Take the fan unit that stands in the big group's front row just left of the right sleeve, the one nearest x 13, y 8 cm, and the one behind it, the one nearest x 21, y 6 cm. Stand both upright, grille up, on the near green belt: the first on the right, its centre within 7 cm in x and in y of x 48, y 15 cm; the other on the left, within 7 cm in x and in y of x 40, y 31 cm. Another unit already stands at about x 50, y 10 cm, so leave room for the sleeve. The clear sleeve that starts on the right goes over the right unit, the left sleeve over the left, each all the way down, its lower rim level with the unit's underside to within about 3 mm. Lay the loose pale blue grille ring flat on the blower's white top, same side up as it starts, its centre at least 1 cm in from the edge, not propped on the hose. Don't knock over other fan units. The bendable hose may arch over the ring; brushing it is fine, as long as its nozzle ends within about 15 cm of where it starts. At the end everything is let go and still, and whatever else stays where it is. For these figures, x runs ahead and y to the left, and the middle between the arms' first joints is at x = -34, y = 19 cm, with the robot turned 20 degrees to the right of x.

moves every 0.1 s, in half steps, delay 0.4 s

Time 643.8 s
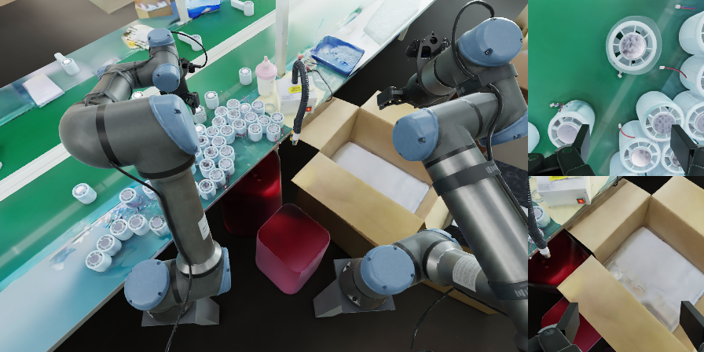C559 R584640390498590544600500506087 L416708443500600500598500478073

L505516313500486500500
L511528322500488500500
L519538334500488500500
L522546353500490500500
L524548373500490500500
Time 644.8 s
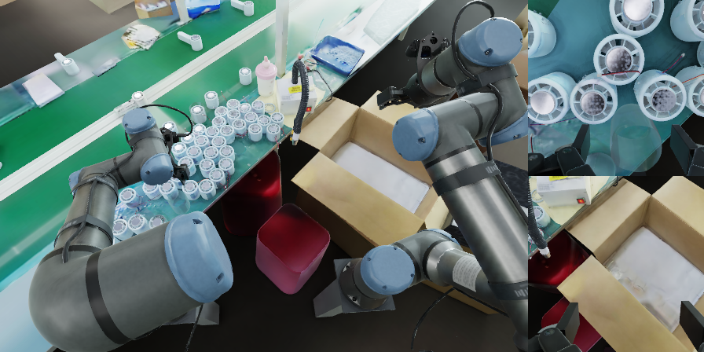C559 R584640390498590544600500506087 L418716367500600500600500497073

hold
hold
hold
hold
L498514499
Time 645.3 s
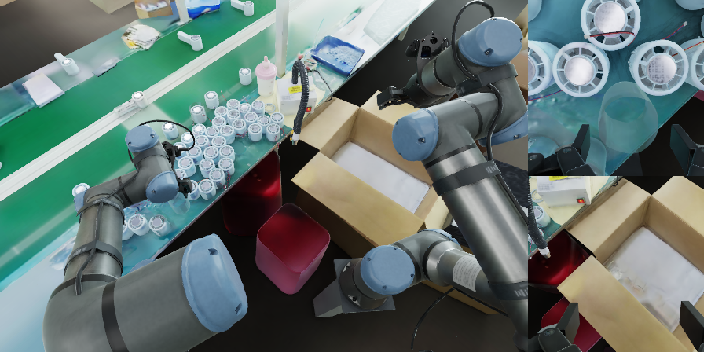C559 R584640390498590544600500506087 L419719362500600500600500498073

L497526501
L497522501
L498520499
L498522499
L500530500
L500530500
L500526500
L500524500
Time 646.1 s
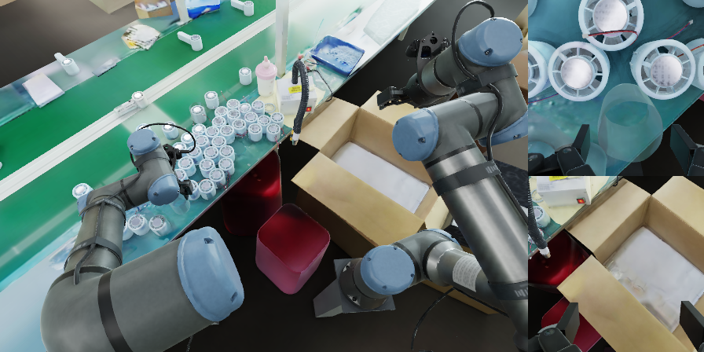C559 R584640390498590544600500506087 L419724362500600500600500498073

L499516502
L500510500
L500504500500500500472
L500502500500500500472
L500502500500500500474
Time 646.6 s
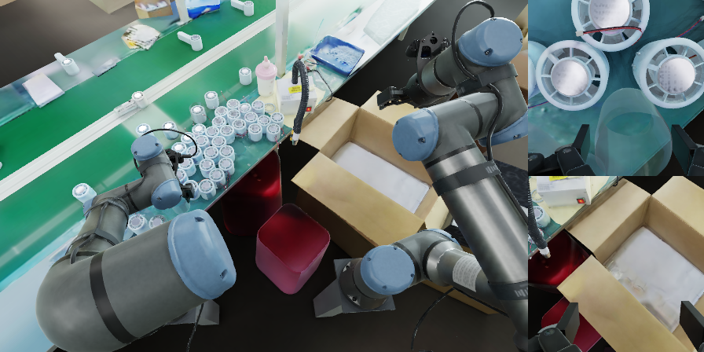C559 R584640390498590544600500506087 L419729362500600500600500498073

L500502500500500500483
L500486500500500500483
L500470500500500500484
L500440500
L499424502
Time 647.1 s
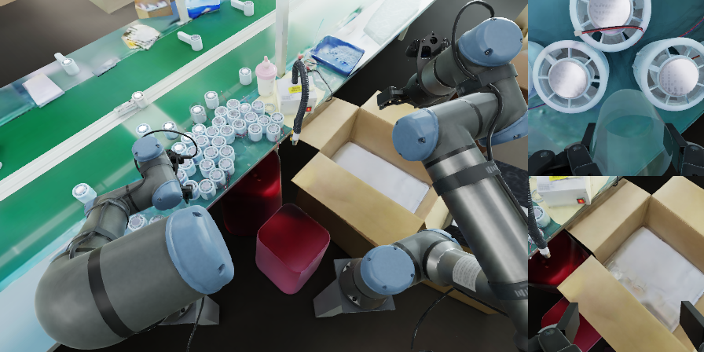C559 R584640390498590544600500506087 L419730362500600500600500498062

L499414502
L499418502
L499448502
L499478502
hold
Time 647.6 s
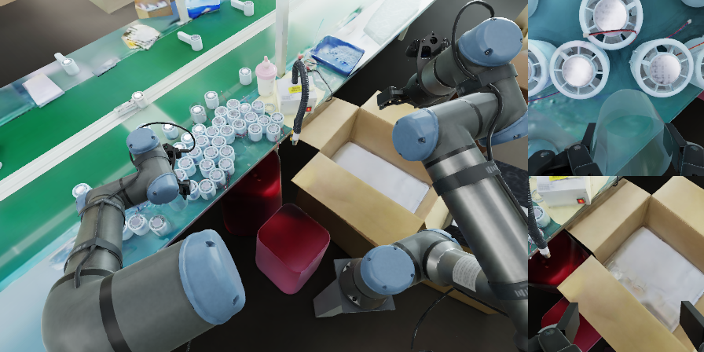C559 R584640390498590544600500506087 L419717362500600499600500498062

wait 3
L495494511
L485480539
L469464582500502500490
L454452626500504500490
L444454661500506500490
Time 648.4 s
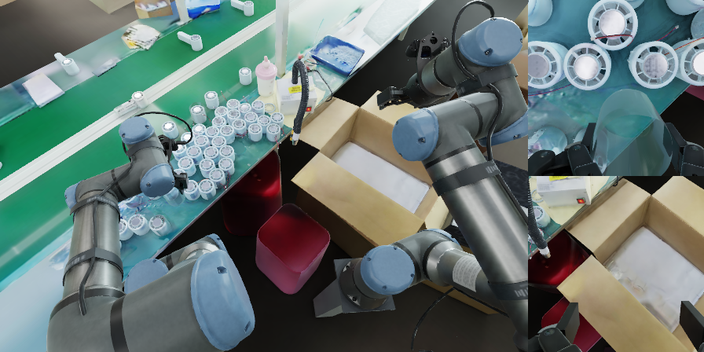C559 R584640390498590544600500506087 L419711362500600499600500498062

L440462690500508500490
L439482707500508500490
L445504714500508500490
L453524706500506500490
L462540690500506500490
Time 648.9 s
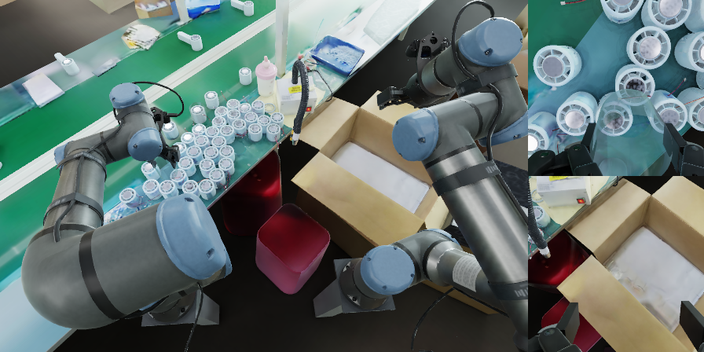C559 R584640390498590544600500506087 L408701392500600500600500495062

L470548661500506500490
L480548622
L490532574
L497514532
L499504506
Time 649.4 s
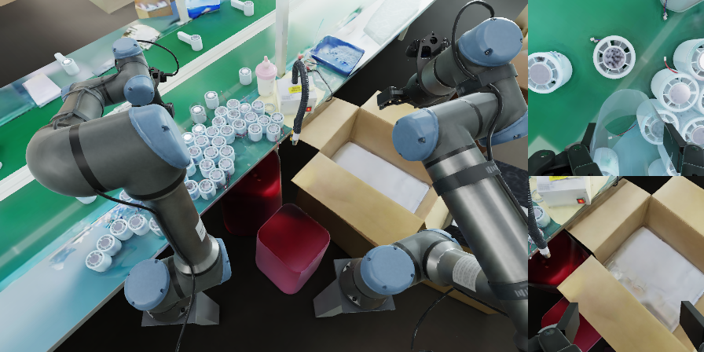C559 R584640390498590544600500506087 L398706437499600500599501490062

hold
hold
hold
L500504500
L498508499
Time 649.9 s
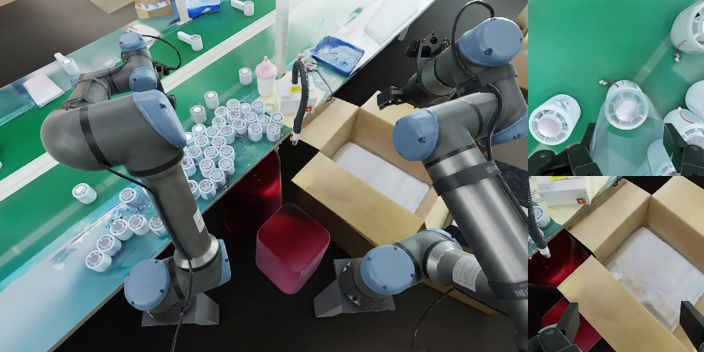C559 R584640390498590544600500506087 L397710447500600500599500489062

L498516499
L499522497
L501518498
L501516498
L500518500
L500518500
L500518500
L501520498
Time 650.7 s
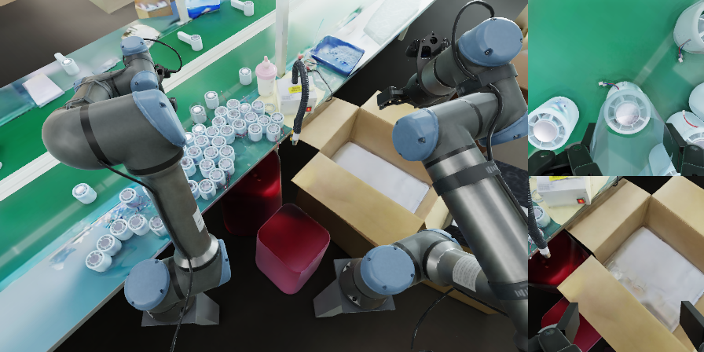C559 R584640390498590544600500506087 L396714446499600500599501489062

L501518498
L501518498
L500518500
L501518498
L501518498
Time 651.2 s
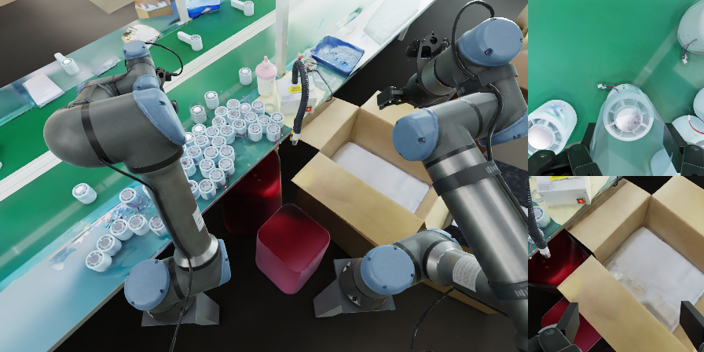C559 R584640390498590544600500506087 L396718447499600500599501489062

L501520498
L500518500
L500518500
L501518498
L501518498
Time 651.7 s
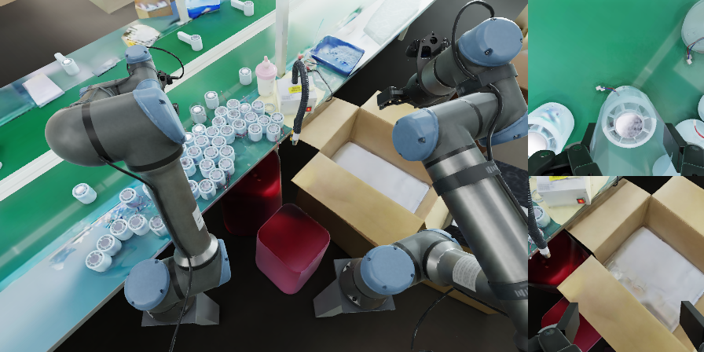C559 R584640390498590544600500506087 L396722446499600500599501489062

L501518498
L500520500
L501518498
L500514500
L501512498
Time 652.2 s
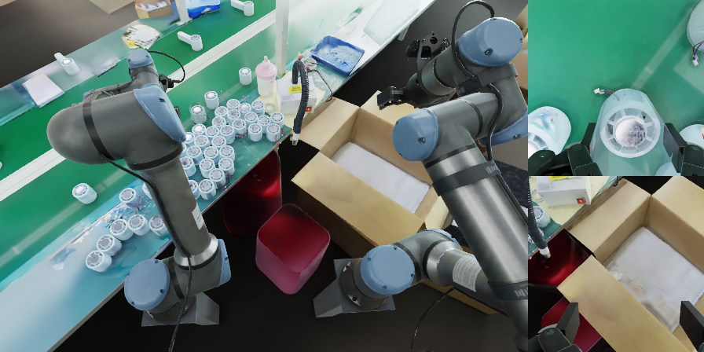C559 R584640390498590544600500506087 L396725447499600500599501489062

L500514500
L501514498
L500516500
L501518498
L500500500
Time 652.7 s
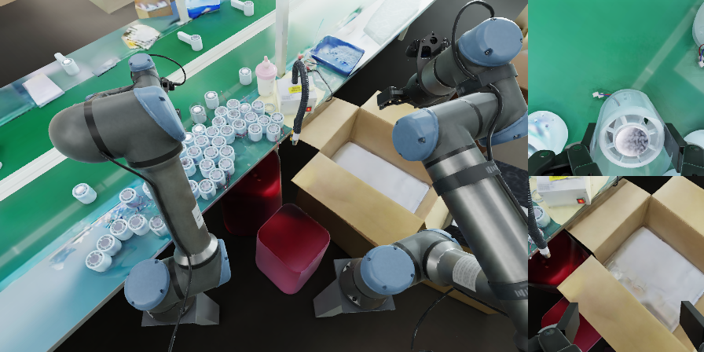C559 R584640390498590544600500506087 L396729447499600500599501489062

L500500500
L501498498
hold
hold
L501502498500500500515
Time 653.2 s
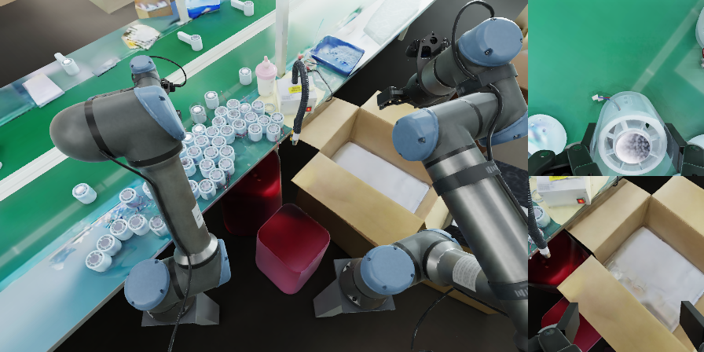C559 R584640390498590544600500506087 L396729447499600500599501489061

L501502498500500500515
L501498498500500500515
L500494500500500500506
L500472500
L499450502
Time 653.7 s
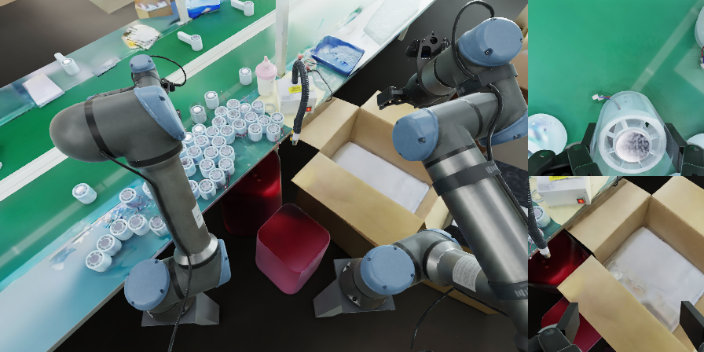C559 R584640390498590544600500506087 L396730447499600500599501489070

L499420502
L500406500
L500404500
L500412500
L499448502
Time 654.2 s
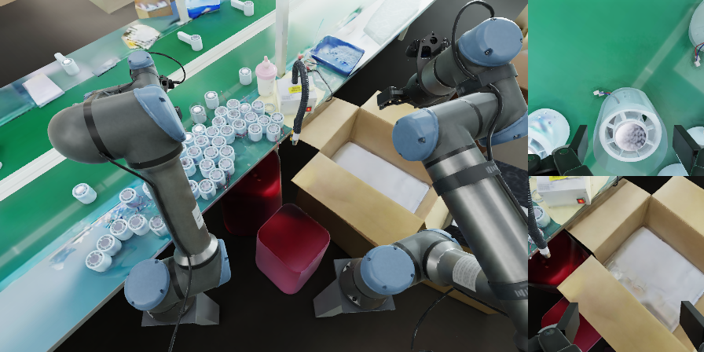C559 R584640390498590544600500506087 L396723447500600500599500489076

L499474502
hold
hold
hold
L503496503500496500500
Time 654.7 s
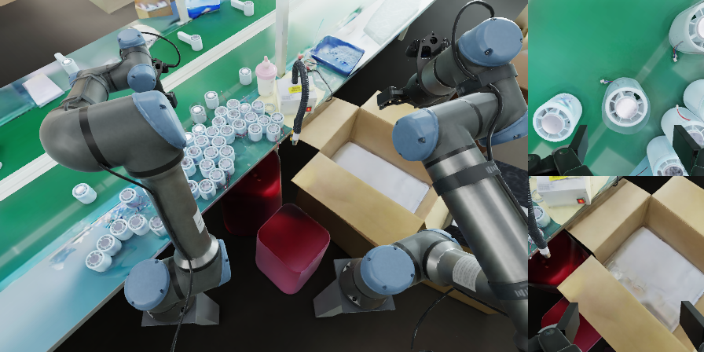C559 R584640390498590544600500506087 L396708447499600500599501489076

L508496508500492500500
L514496513502488501500
L519498517500486500500
L524496521501482498500
L526496524501478498500
L532496527501474498500
L537496531501472498500
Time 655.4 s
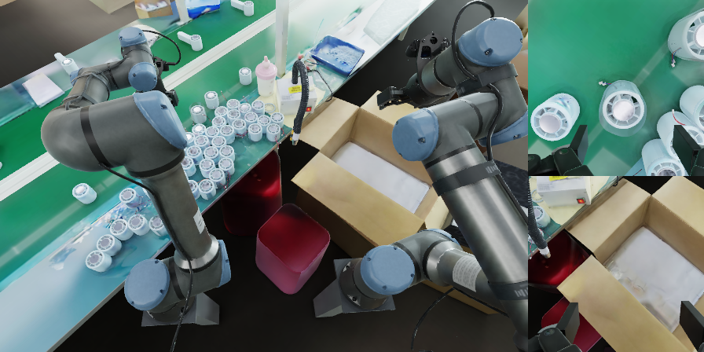C559 R584640390498590544600500506087 L398707449499600501600501495076

L540494533501468498500
L546494535501466498500
L550494537501464498500
L553494538501462498500
L558494538501460498500
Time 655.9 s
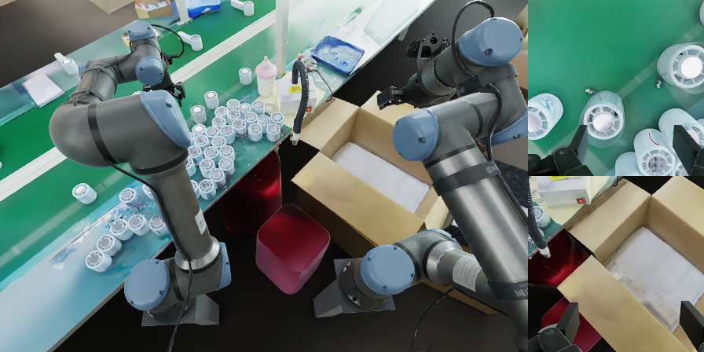C559 R584640390498590544600500506087 L406705455500600501599500516076

L561492539501458498500
L564494538502456496500
L566494539502454496500
L571494537500454496500
L574492536500454496500
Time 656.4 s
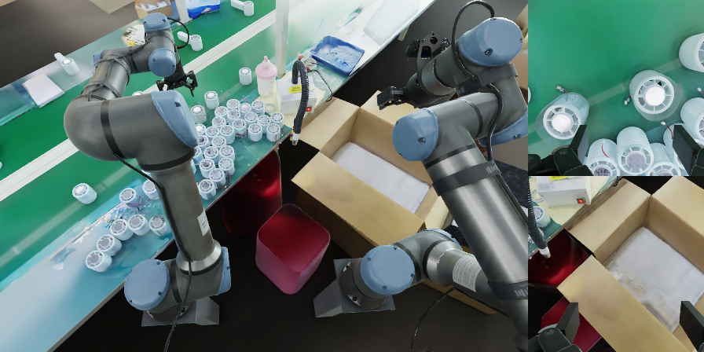C559 R584640390498590544600500506087 L418703464500600502589499546076

L576494535500452496500
L577494533500452496500
L580496532499452497500
L581496529499452497500
L582496527499452497500
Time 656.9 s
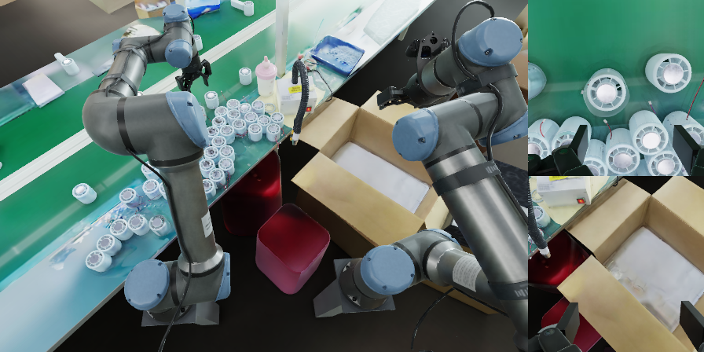C559 R584640390498590544600500506087 L435701473502600504563496578076

L581496524498452495500
L582496522498452495500
L583498519498452495500
L582496516500454496500
L581498513500456496500
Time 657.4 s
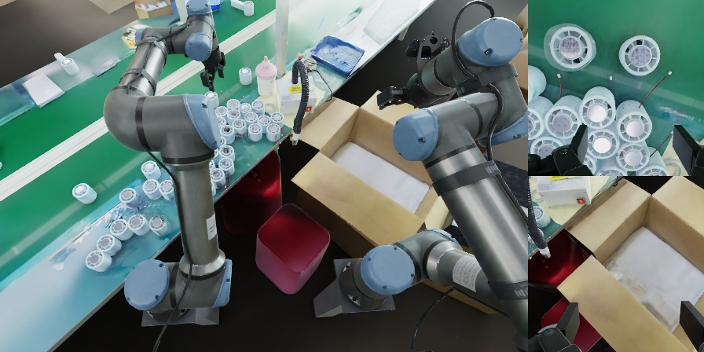C559 R584640390498590544600500506087 L452699479503600504533495594076

L578498512497458497500
L577500509497458497500
L573498507497460497500
L570500504498462495500
L566500504497464497500
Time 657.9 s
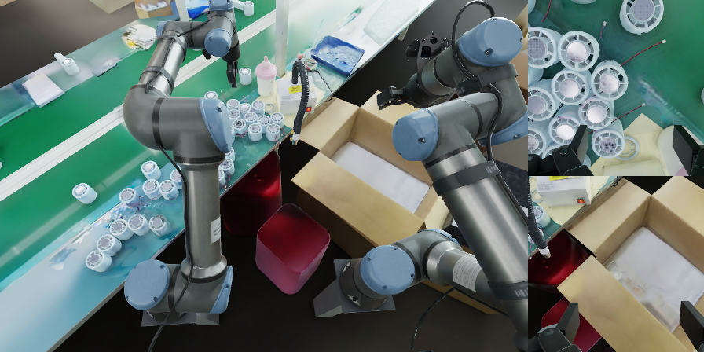C559 R584640390498590544600500506087 L470698483505600505496495600076

L561500500497466497500
L556500500497470497500
L551500498499474497500
L548502499499476497500
L542502498498478499500
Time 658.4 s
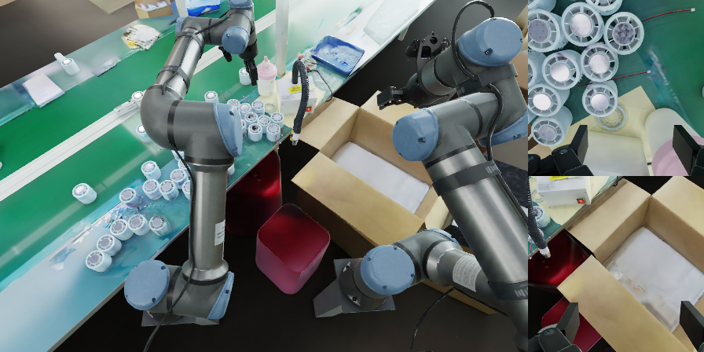C559 R584640390498590544600500506087 L486698484506600505466498594076

L533502499498482499500
L527502498498486499500
L519502497499490497500
L512502498498494499500
L507502499
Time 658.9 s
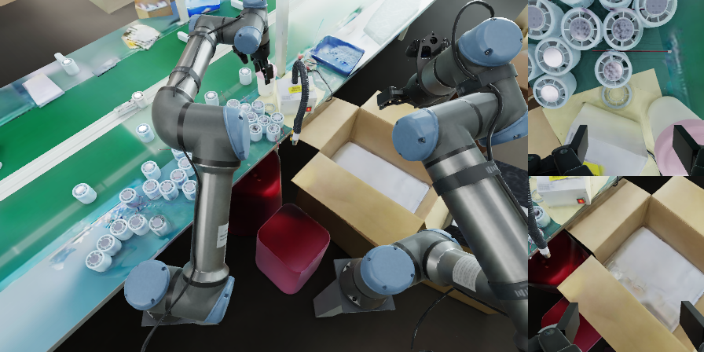C559 R584640390498590544600500506087 L496697484507600505449499586076

hold
hold
hold
hold
hold
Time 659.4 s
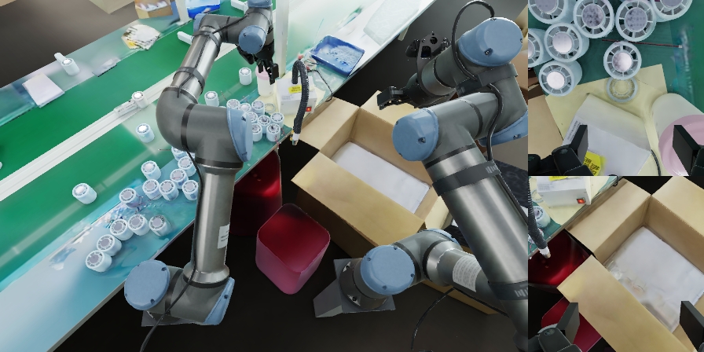C559 R584640390498590544600500506087 L499697484507600505445500584076

hold
hold
L502536501
L507612499500502500500
L510678491
L509664484500504500500
L503588488
L500524496
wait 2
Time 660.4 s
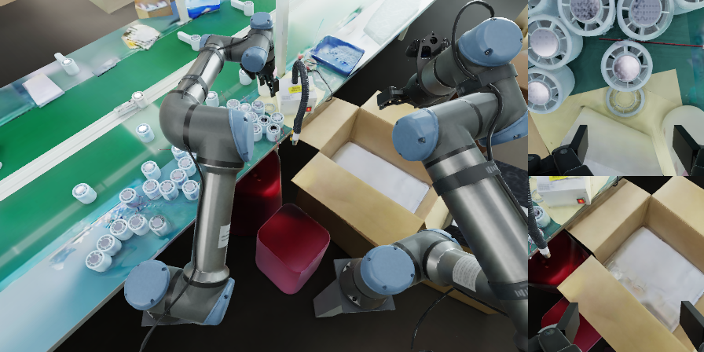C559 R584640390498590544600500506087 L500722482507600505446500584076

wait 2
L500502500500500500493
L500504500500500500493
L500506500500500500493
L500506500
L500506500
L500506500
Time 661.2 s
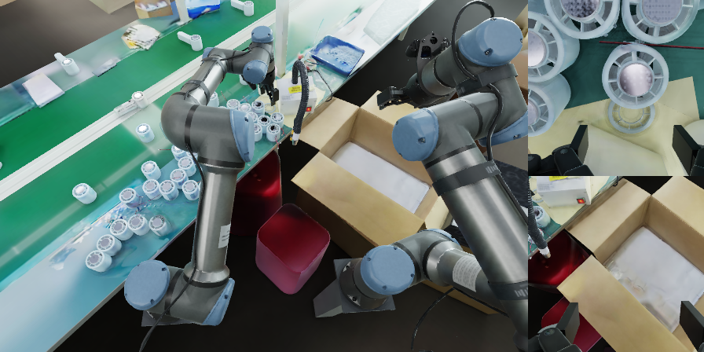C559 R584640390498590544600500506087 L500725482507600505447500585069

L500508500
L500508500
L500506500
L500506500
L499506502
